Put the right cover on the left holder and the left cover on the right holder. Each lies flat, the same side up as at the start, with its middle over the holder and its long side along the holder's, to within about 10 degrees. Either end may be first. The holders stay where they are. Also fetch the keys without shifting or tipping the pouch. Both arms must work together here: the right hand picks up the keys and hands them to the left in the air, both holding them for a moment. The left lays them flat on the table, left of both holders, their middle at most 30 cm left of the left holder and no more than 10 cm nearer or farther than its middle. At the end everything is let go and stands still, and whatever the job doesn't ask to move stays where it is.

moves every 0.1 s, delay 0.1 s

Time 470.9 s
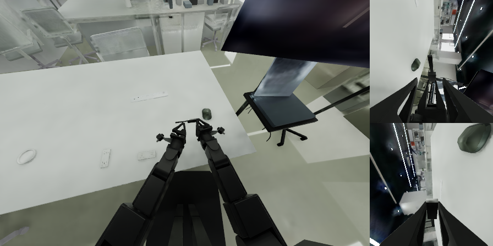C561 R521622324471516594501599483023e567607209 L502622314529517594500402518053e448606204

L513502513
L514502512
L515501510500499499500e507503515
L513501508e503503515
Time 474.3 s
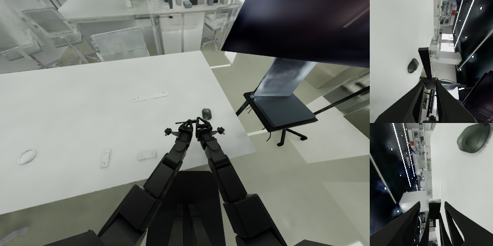C561 R521623324471517594501599483052e567607209 L511624323528516595500401517023e450608217

L500496501
L500497501
L500497501
L500498501
L500498501
R503499495 L500498501
R506498491 L500498501
R514499482 L495498502
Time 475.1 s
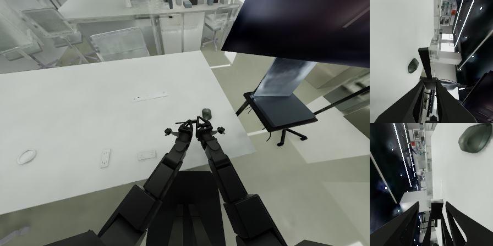C561 R522621324471516594500599484054e568606208 L511624323528516595500401517023e450608217

R521500476 L490498503
R532500482 L476499504499500500490e480498501
R537499491 L464499505498500500490e474496498
R537499499 L456499501497500502490
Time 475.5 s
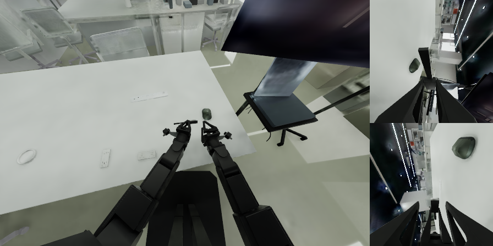C561 R530621317470517594500598482054e574604201 L507625323530518594499402519023e446607217

R533501500 L458499496494499500490
R529503500 L465499490494499499490
R528503500 L464499489494499500490
R528503500 L464500488492500500490
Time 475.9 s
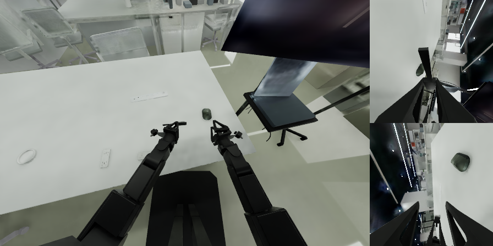C561 R542620318470516594500599484054e582602200 L492627321531528591500404529023e435605213

R529505500 L461499488492500500490
R520505499 L474496493496500500490
R519507499 L474496493497500500490
R520508499 L472500490493501499490e487492486
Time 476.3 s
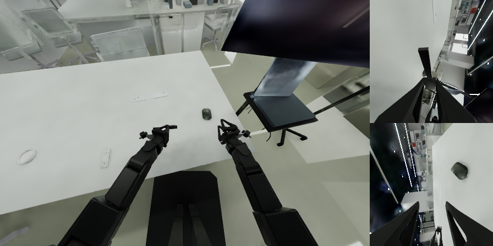C561 R551619319470515594500599485054e587600200 L480628316532537587500408539023e426601208

R528508500 L460503487492500502490e481488483
R521508499 L472498493496498500490
R513507499 L474498493496500500490
R508507499 L471500489493501499490
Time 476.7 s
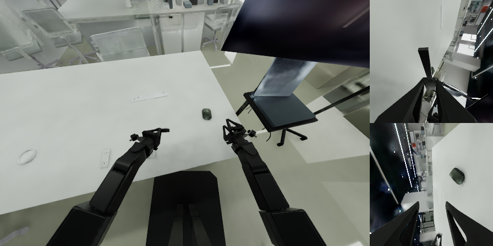C561 R558620319470515594501599484054e591599200 L470630312533546582500413549023e420598204

R511506499 L459502487492500502490
R510506499 L472500492495499501490e495494488
R506505499 L475499493496500501490e501497488
R503506499 L474500490493499498490
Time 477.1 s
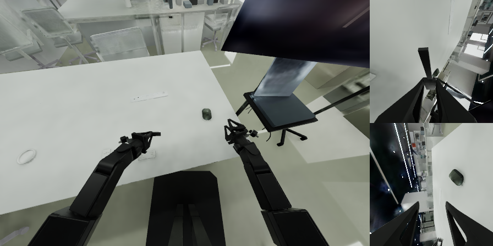C561 R560620319470515594501599484054e592599200 L457632307534555576503419558023e413593201

R503506499 L466502488492499499490
R503506498 L473499493496500501490
R503505499 L471500493495499501490e500497492
R502504499 L471504487492500499490e504499491
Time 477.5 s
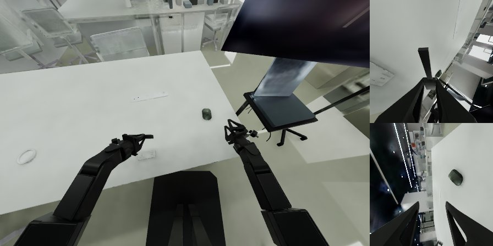C561 R561621319471516594501599484054e592599200 L447633303536562569502425566023e410590198

R501502499 L463502489492498500490
L477503491494499500490
L472503492495500501490e496496496
L466508487491500500490e496495496
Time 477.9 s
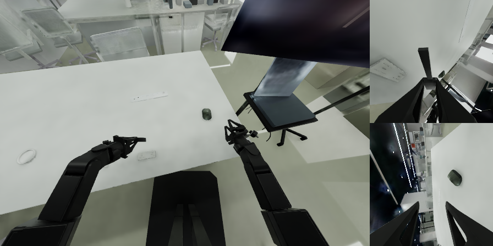C561 R561621319471516594501599483054e592599200 L438633299538568563503431573023e408588196

L459509486490497500490
L471507490493498501490
L469507489493499501490
L469508486491500499490e490492500
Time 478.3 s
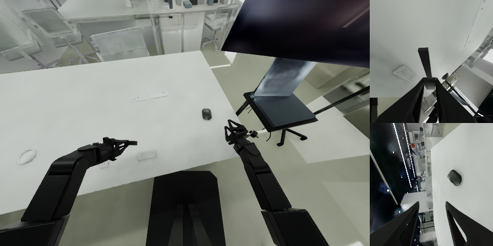C561 R561621319471516594501599483054e592599200 L427635295539574555503439579023e404585196

L457509484489499502490e486489501
L469505492494497501490
L472505491494499500490
L468507486491499499490
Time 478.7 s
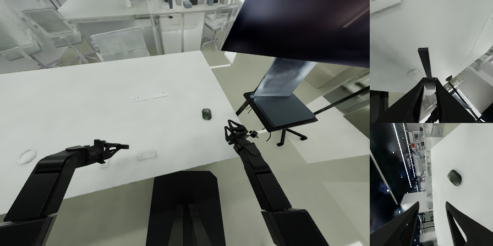C561 R561621319471516594501599483054e592599200 L416637290540579547504448585023e399581197

L457509483489499501490
L469506488493499501490
L471507488492499501490e491492504
L470508485491499499490e489490506
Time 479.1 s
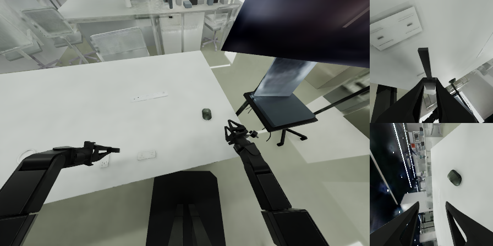C561 R561621319471516594501599483054e592599200 L405639285540584537506458590023e391574199

L460507487491498500490
L468503493493499502490
L471506490492499501490
L473508488491500499490
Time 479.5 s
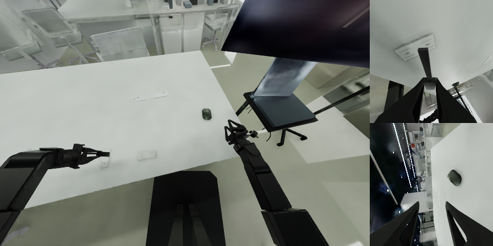C561 R561621319471516594501599483054e592599200 L393640281540587528506467594023e386568201

L463509486490500500490
L470502495494499501490
L470504493493499502490
L471506490492500500490
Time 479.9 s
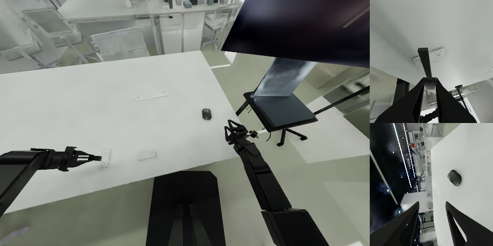C561 R561621319471516594501599483054e592599200 L383642276542589517507478597023e381562206

L460507486490500501490e490488520
L469503493494499501490
L474506493494497500490
L472509489491499499490
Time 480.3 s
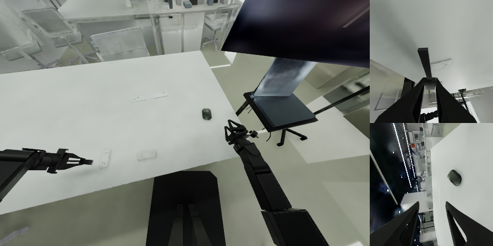C561 R561621319471516594501599483054e592599200 L372643272541591508509487599023e378558211

L463508488490499502490
L468512492493498502490
L478518492495498501490
L488518494496498500490
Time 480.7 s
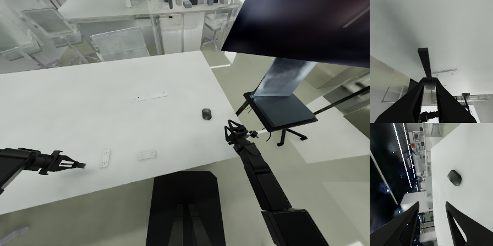C561 R561621319471516594501599483054e592599200 L361647268541591498511498599023e376557220

L496518496498498499490
L503520499
L505518499
L504515500
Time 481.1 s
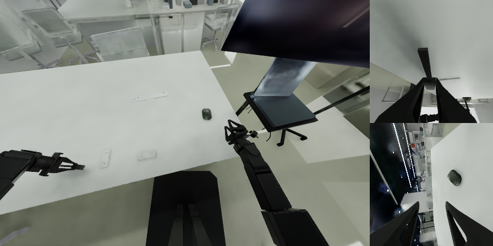C561 R561621319471516594501599483054e592599200 L358653266541591496510500599023e377559225

L503512501
L504510502
L504510502e502502509
L504511502e502503510
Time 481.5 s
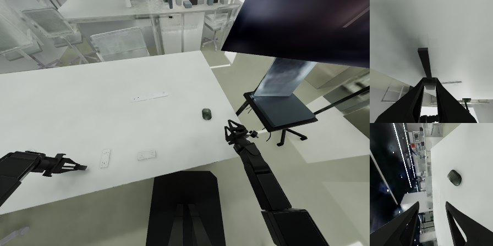C561 R561621319471516594501599483054e592599200 L358656266542591496509500600023e378561227

L501510500
L501507501
L505506501
L505504502
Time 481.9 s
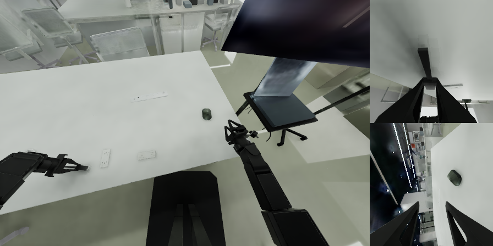C561 R561621319471516594501599483054e592599200 L357658266541591496509500600023e379562229

L505504502
L505504502
L505504502
L504503502
L501501501
hold
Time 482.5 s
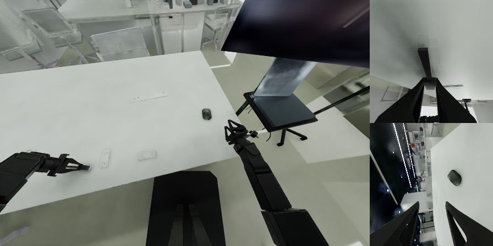C561 R561621319471516594501599483054e592599200 L359659267542591496509500600023e379563230

hold
hold
hold
L500499500500500500533
L500499500500500500533
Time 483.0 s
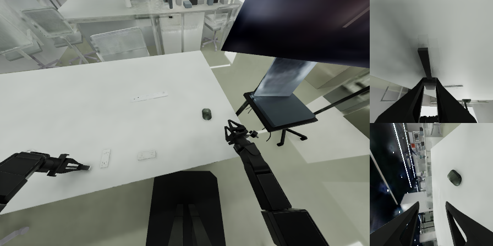C561 R561621319471516594501599483054e592599200 L358659267542591496509500600027e379563230

L500499501500500500524
L500499500500500500505
L500496501
L500493501
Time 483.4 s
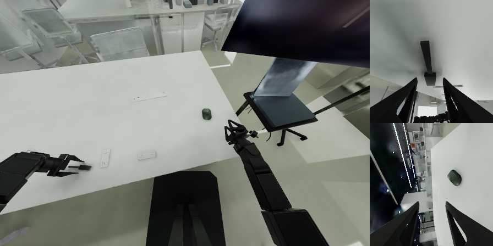C561 R561621319471516594501599483054e592599200 L358659266542591496508500600054e379562229

L500485500
L499478496
L490467488
L487462486
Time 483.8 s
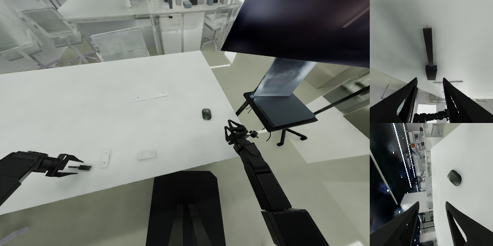C561 R561621319471516594501599483054e592599200 L360654265543590496508501600054e377559226

L484461479
L485463477
L488472481
L492480489
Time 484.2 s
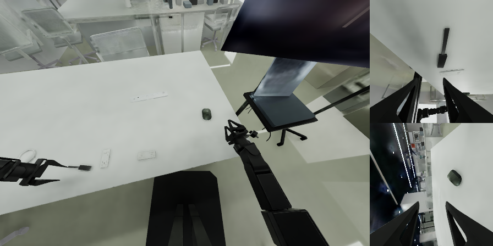C561 R561621319471516594501599483054e592599200 L354641257543590496508501600054e372548217

L498489498
L499494499
L499495502
L499495501
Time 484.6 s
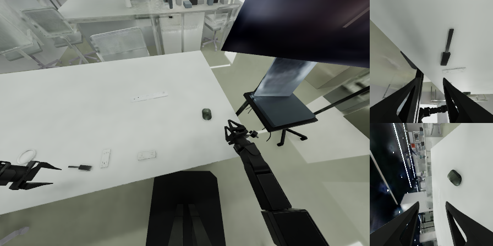C561 R561621319471516594501599483054e592599200 L353638255542590495508501600054e371544215

L499496501
L498495501
L499496501
L499498500
hold
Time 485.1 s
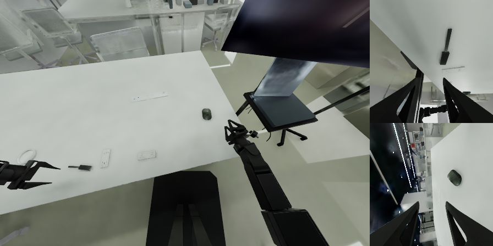C561 R561621319471516594501599483054e592599200 L353637255542591496509501600054e371543214

hold
hold
hold
hold
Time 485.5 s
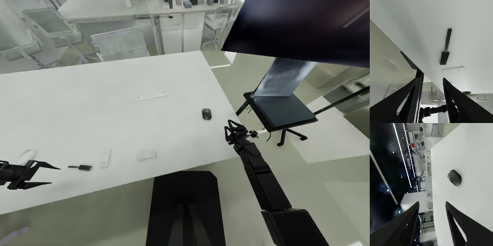C561 R561621319471516594501599483054e592599200 L353637255542591496509501600054e371543214

hold
hold
hold
hold
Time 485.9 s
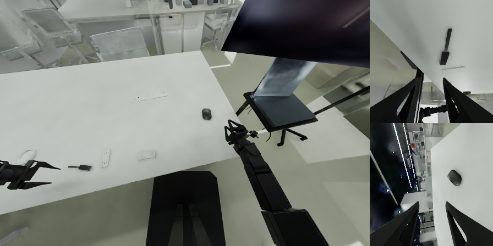C561 R561621319471516594501599483054e592599200 L353637255542591496509501600054e371543214

hold
hold
hold
hold
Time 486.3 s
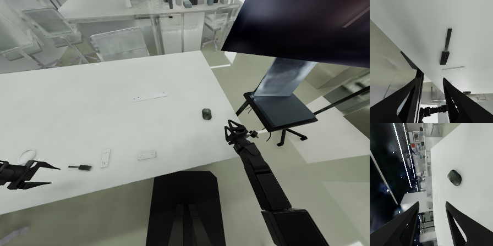C561 R561621319471516594501599483054e592599200 L353637255542591496509501600054e371543214

done
